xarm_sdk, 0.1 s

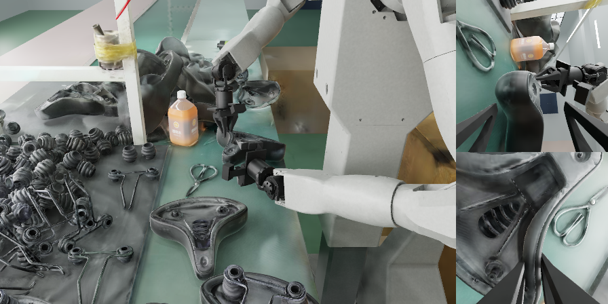R 386 -207 89, -6 32 -94, 88 47 10, 19. L 346 -60 90, 49 -87 -4, -8 -10 99, 88. Camera 376 971 682, 0 -87 -49, -100 0 0
right.set_servo_cartesian([385.9, -207.4, 88.6, 173.8, -18.3, 120.0])
right.set_gripper_position(177)
left.set_servo_cartesian([345.9, -60.3, 90.1, 92.5, -7.0, 29.1])
left.set_gripper_position(835)

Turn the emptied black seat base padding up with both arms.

right.set_servo_cartesian([384.9, -205.5, 93.8, 172.7, -19.3, 119.9])
right.set_gripper_position(0)
left.set_servo_cartesian([352.4, -72.7, 88.0, 93.0, -7.0, 28.6])
left.set_gripper_position(850)
